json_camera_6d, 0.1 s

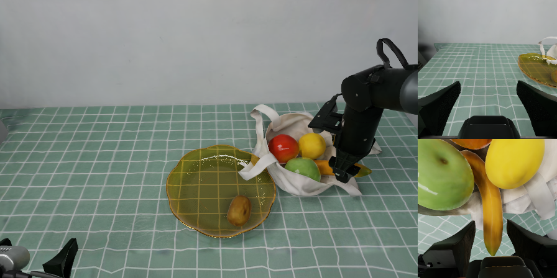R 305 61 571, 23 66 71, 63 -66 40, 55. L -257 164 389, 5 -37 93, 100 -3 -7, 100. Camera 538, -2 -69 -72
{"right": {"position": [0.305, 0.061, 0.571], "rotation": [-0.738, -0.359, 0.572, 0.634, -0.660, 0.403], "gripper": 0.055}, "left": {"position": [-0.257, 0.164, 0.389], "rotation": [-0.052, -0.927, -0.372, 0.997, -0.029, -0.068], "gripper": 0.100}}

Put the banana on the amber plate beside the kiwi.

{"right": {"position": [0.305, 0.067, 0.580], "rotation": [-0.723, -0.387, 0.572, 0.655, -0.646, 0.391], "gripper": 0.054}, "left": {"position": [-0.257, 0.164, 0.389], "rotation": [-0.052, -0.927, -0.372, 0.997, -0.029, -0.068], "gripper": 0.100}}
